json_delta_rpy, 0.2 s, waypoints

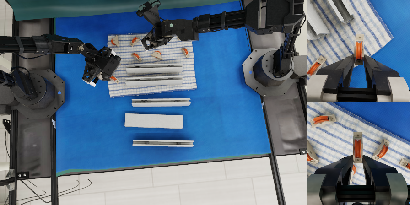R 170 -24 70, 33 13 -93, 45 -89 4, 13. L 37 178 54, -24 -30 -92, -81 59 1, 13. Camera -284 25 959, 21 -1 -98, -10 -100 -1

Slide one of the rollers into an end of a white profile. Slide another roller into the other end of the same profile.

{"right": {"position": {"x": -43.2, "y": -22.3, "z": 41.2}, "rotation": {"roll": 1.6, "pitch": 0.3, "yaw": 9.0}, "grip": 0.00}, "left": {"position": {"x": -37.7, "y": -3.7, "z": 10.8}, "rotation": {"roll": 0.7, "pitch": -0.8, "yaw": 8.9}, "grip": 0.00}}
